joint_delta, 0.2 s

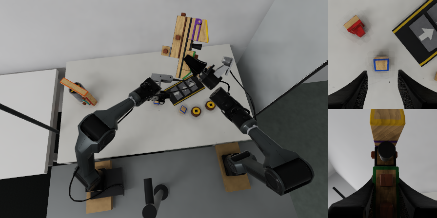R joints 13 72 -37 -31 -54 78, 327 -117 398, 69 67 28, 60 -30 -74, 31. L joints -48 117 -91 12 54 -38, 348 12 78, 25 -6 -97, -23 -97 0, 48. Camera -46 -5 908, 37 -2 -93, -9 -100 -2

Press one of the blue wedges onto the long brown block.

R500500500500500500469 L508525513504464497501
